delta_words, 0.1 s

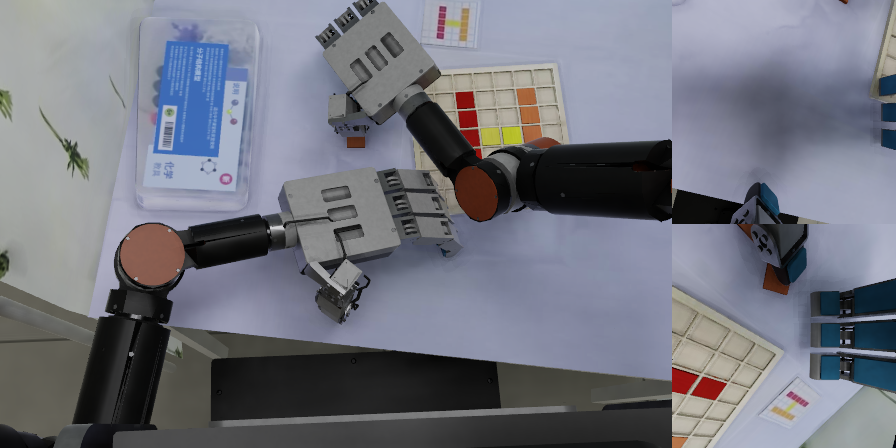R 37 895 465, 25 96 14, 3 14 -99, 17, tips -101 -69 133, -90 -98 127, -65 -114 123, -39 -129 119. L 33 874 187, -14 98 -12, 66 19 73, 141, tips -105 37 147, -155 202 129, -125 219 128, -94 233 128. Camera 907, 0 96 28, 100 0 0

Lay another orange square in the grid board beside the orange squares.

R right 13 down 1 away 2 cw 5 open 3t501500500i500501499m500500500r500500500 L right 0 open 1t500500500m500500500r500500500
